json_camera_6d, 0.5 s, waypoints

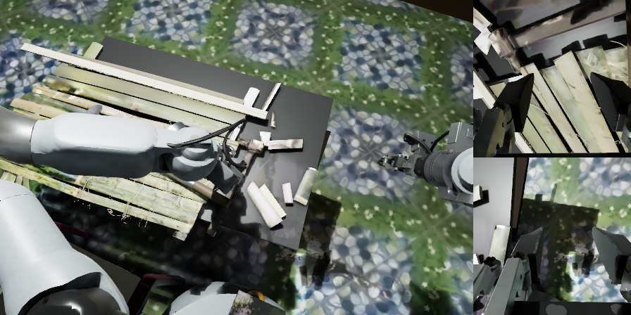R 387 19 859, -11 -2 99, 95 28 11, 46. L -35 19 890, 16 10 98, -68 73 4, 55. Camera 914, 0 -39 -92
{"right": {"position": [0.387, 0.019, 0.859], "rotation": [0.280, -0.960, 0.009, 0.954, 0.279, 0.110], "gripper": 0.046}, "left": {"position": [-0.035, 0.019, 0.890], "rotation": [0.715, 0.676, -0.181, -0.682, 0.731, 0.038], "gripper": 0.055}}

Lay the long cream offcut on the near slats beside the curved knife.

{"right": {"position": [0.409, 0.030, 0.851], "rotation": [0.362, -0.931, 0.036, 0.929, 0.364, 0.068], "gripper": 0.047}, "left": {"position": [0.058, 0.106, 0.866], "rotation": [0.591, 0.753, -0.288, -0.758, 0.641, 0.121], "gripper": 0.060}}
